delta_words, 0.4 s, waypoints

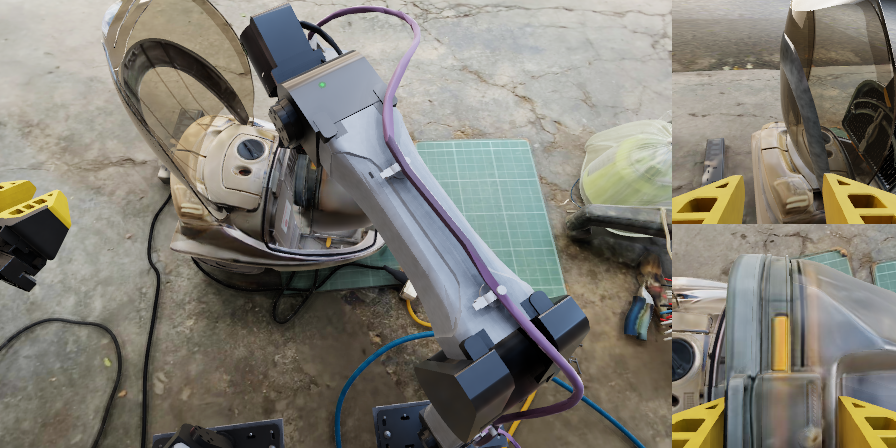R -22 454 322, 1 85 53, 99 6 -11, 48. L -320 362 175, 35 23 91, 94 -11 -33, 36. Camera 823, 0 93 37, 100 0 0

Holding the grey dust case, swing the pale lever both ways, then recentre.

R left 24 down 10 away 4 tipnear 1 cw 3 tipright 4 close 44 L left 6 down 2 away 2 tipnear 1 tipright 2 open 1
